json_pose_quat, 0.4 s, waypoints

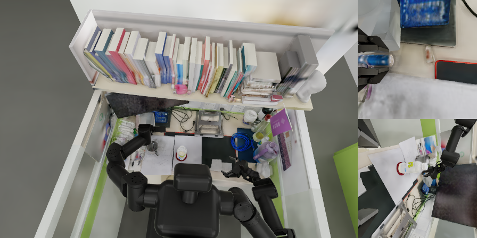R 274 -235 201, 45 79 -42, 87 -50 0, 106. L 536 306 21, 34 4 -94, -93 -11 -35, 30. Camera -101 50 1435, 48 3 -88, 9 -100 2
{"right": {"position": [0.274, -0.235, 0.201], "rotation": [0.270, -0.729, -0.422, -0.466], "gripper": 0.106}, "left": {"position": [0.536, 0.306, 0.021], "rotation": [0.131, -0.736, 0.653, -0.117], "gripper": 0.030}}

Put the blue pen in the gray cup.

{"right": {"rotation": [0.269, -0.731, -0.422, -0.464]}, "left": {"position": [0.536, 0.306, 0.018], "rotation": [0.129, -0.737, 0.653, -0.117]}}
